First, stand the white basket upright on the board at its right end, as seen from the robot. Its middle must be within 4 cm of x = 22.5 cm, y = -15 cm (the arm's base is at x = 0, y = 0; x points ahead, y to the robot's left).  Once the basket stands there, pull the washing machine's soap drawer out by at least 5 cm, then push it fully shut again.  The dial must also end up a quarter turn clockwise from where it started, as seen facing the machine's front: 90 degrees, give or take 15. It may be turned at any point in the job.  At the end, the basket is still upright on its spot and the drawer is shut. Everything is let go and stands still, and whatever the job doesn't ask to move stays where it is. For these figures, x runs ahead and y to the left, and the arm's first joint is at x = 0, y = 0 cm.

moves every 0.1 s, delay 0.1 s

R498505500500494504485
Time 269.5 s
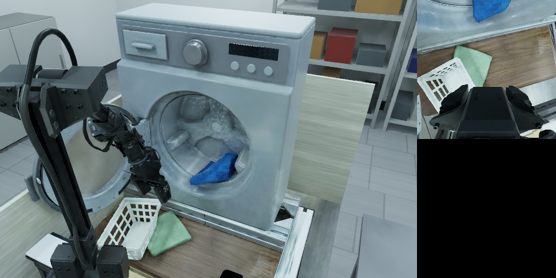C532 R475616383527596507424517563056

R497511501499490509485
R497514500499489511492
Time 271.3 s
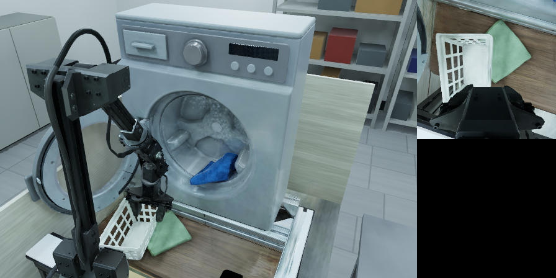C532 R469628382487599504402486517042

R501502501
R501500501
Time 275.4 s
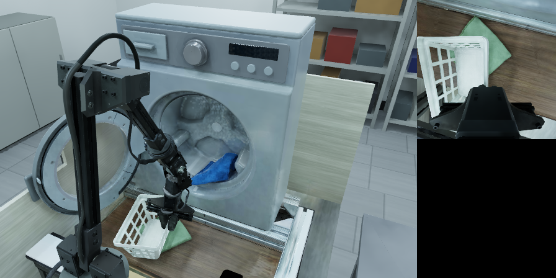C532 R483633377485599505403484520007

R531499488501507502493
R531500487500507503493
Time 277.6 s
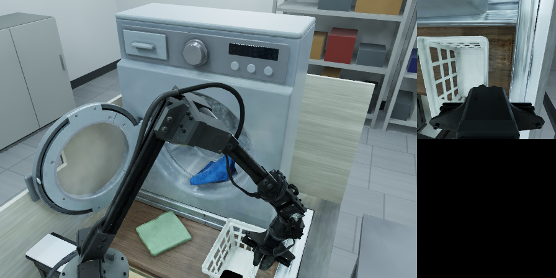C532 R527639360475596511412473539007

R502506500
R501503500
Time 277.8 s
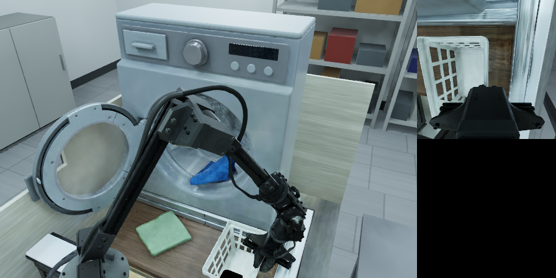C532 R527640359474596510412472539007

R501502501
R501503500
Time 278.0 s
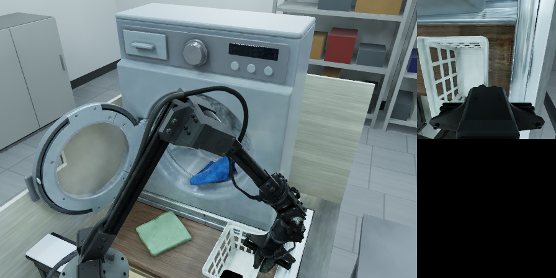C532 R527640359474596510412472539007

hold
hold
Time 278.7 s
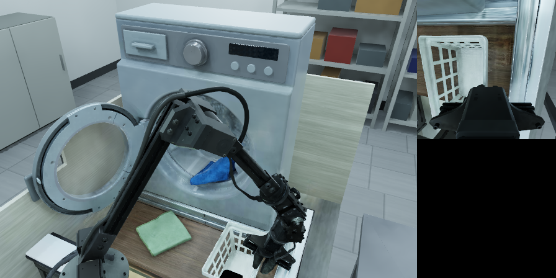C532 R527641359474596510413472539023

hold
hold
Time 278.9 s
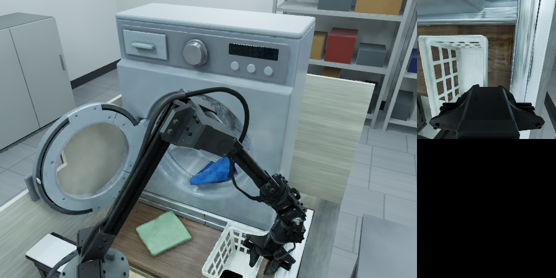C532 R527641359474596510413472539025

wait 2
R502490500500501499500
R504481499500501497500
R503470501502500490508
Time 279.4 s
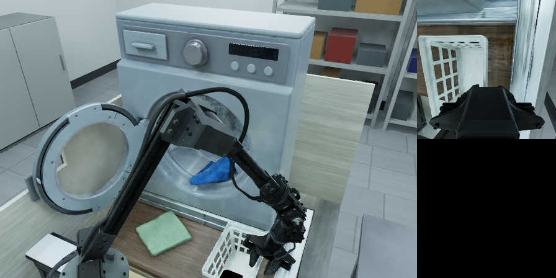C532 R528639359475596510412473539025

R500462503504498484508
R493460508504496482519
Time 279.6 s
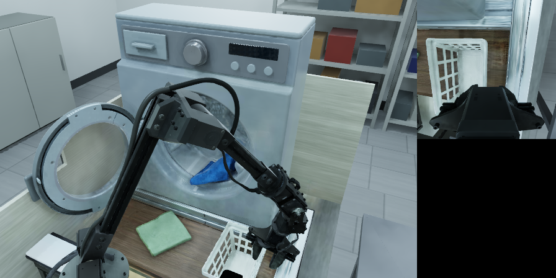C532 R529631359485598513410481539032

R490462512505494481515
R486464515505493482517
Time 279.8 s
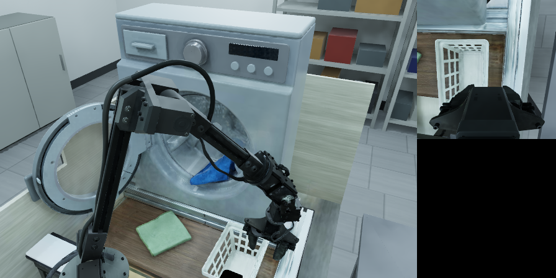C532 R528624360498599516407492537045

R484464517506492482510
R484465518506492482505
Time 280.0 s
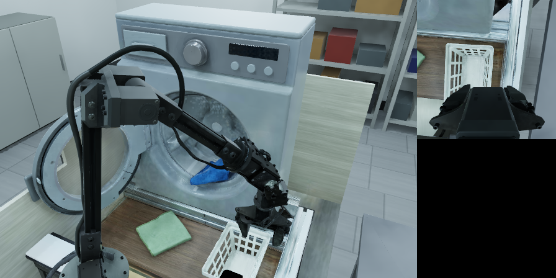C532 R524616363512597521405505531054

R483466518506491482500
R482467519507491483500
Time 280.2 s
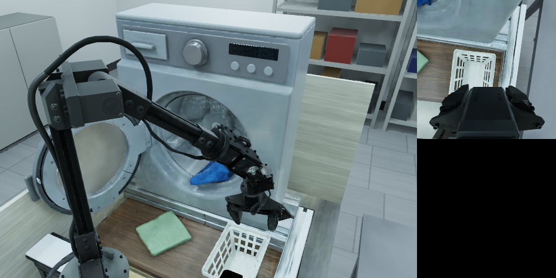C532 R522611366520595525405513528054

R482467519508491483500
R482468518508491483500
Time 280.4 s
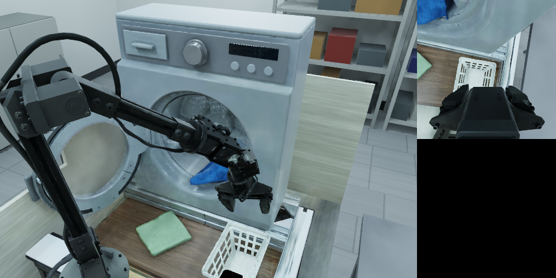C532 R519603370531589533406525522054

R482468518509491483500
R481468518509492483500
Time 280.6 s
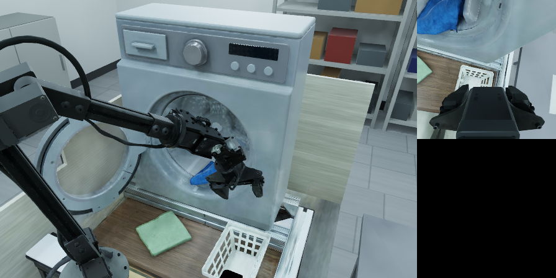C532 R516599372538584539407533519054

R481468518510492484500
R480468519511491485500
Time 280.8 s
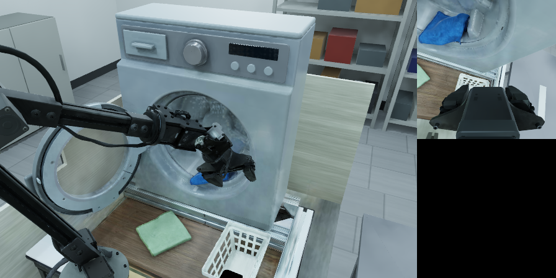C532 R513591376546575548412544517054

R481468518511492485500
R480468518512491486500
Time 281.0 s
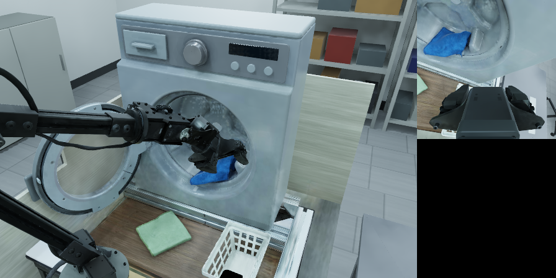C532 R511586378551568553415550517054

R480468518513491487500
R481468518514491488500
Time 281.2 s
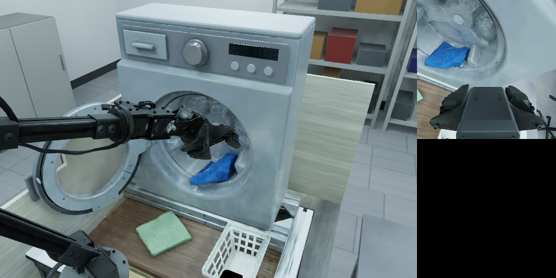C532 R508580381553558561419556517054

R481468518514490488500
R481469517514490489500
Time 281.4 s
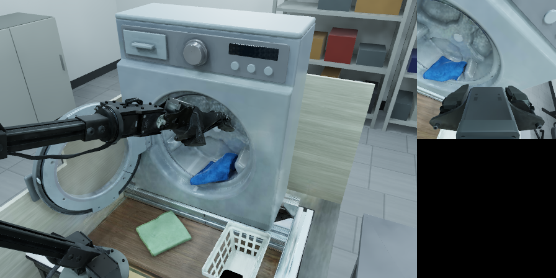C532 R504572386554544572424563518054

R482470516514490490500
R482468517515491490500
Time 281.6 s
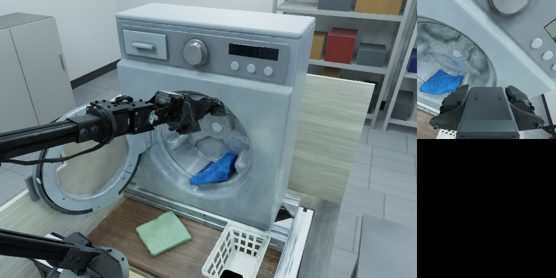C532 R502568388553536577427565519054

R482466517516491490500
R483466517516491490500
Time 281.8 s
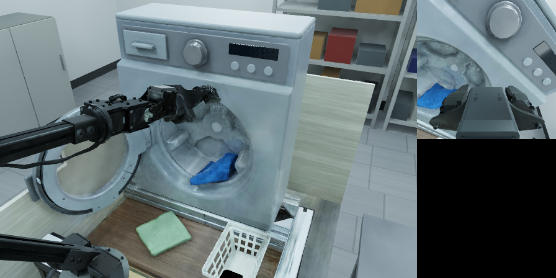C532 R498561392549522584431569523054

R484465516516492491500
R486465515516493492500
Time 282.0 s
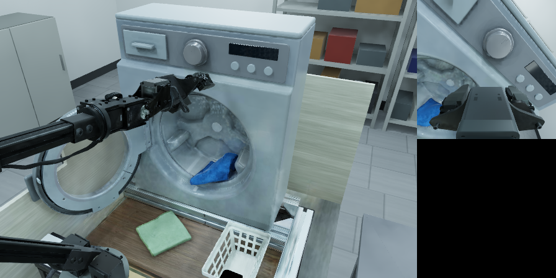C532 R496553395546508588435571527054

R488467515515494493500
R492481509509496496500
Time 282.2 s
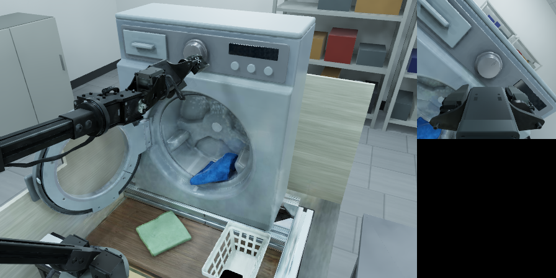C532 R494547396544498590438571532054

R496495505503498500500
R497500502
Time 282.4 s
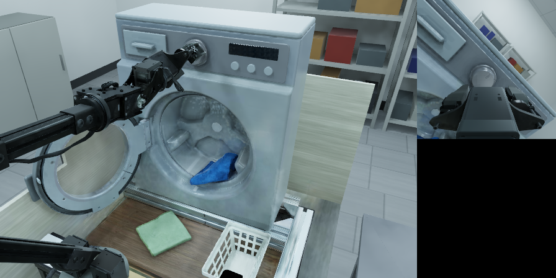C532 R494546397543496590438571533054

R497500502
R497500501
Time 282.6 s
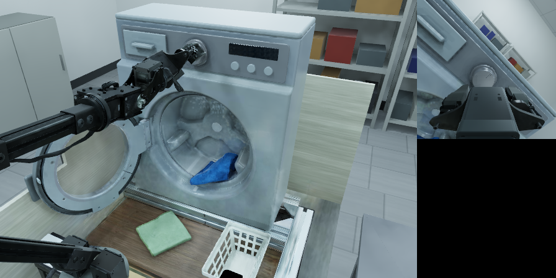C532 R494546397543496590438571533054

R497500501
hold
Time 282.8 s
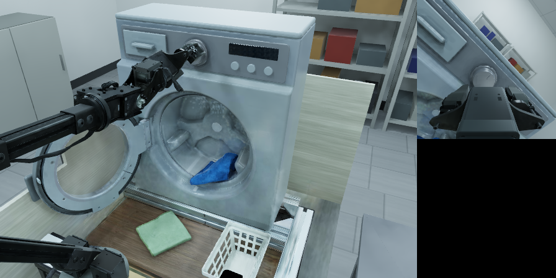C532 R493546397543496590438571533054

hold
hold
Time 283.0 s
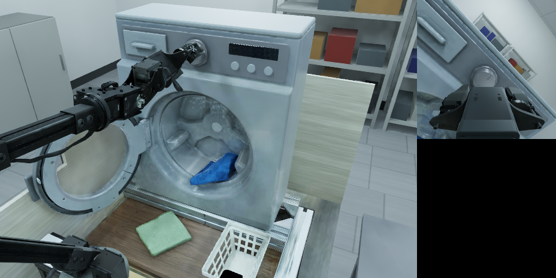C532 R493546397542496591437571533054

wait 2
R502500505
R504501509
R504501509
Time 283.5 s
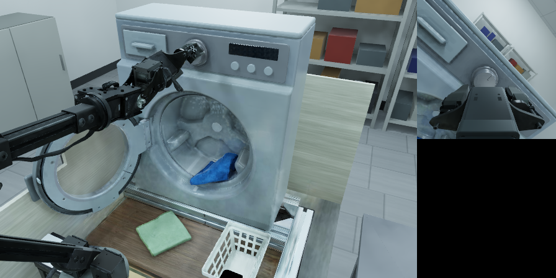C532 R494547399542496591437571532054

R503498507
R503498507
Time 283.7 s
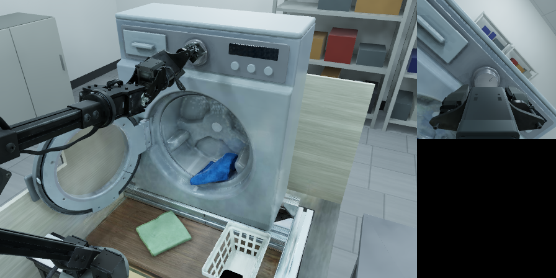C532 R494547400542496591437570532054

R503499507
R503499506
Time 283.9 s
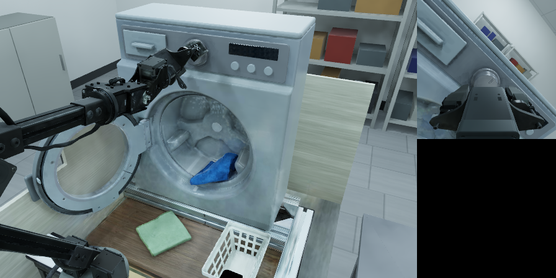C532 R495547402542496591437570532054

R503499506
R503498506
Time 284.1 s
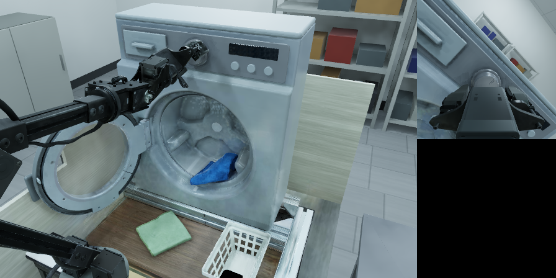C532 R495547403542496591437570533054

R502499504500499499472
R501498501500500499472
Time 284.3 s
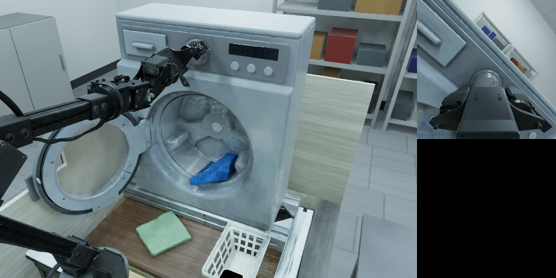C532 R496547404542496591436570533043

R501499500500500499483
R501499500499500499485
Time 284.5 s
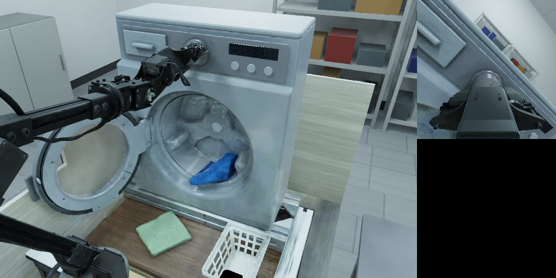C532 R496547404542496591436570532042

R501499500500500499485
R502498500500501500485
